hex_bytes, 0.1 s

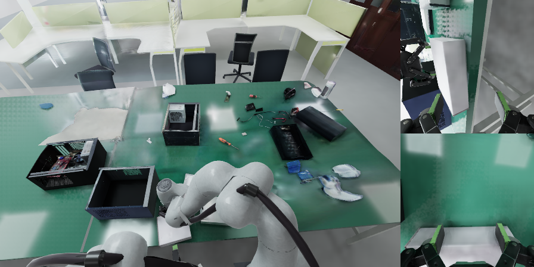R -179 1074 378, -1 100 1, 97 0 24, 88. L -143 1069 175, -20 50 84, 11 87 -48, 88. Camera 1095, -2 73 69, 100 2 0

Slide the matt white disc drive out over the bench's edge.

7D88007F9800800800000800800800800800800000
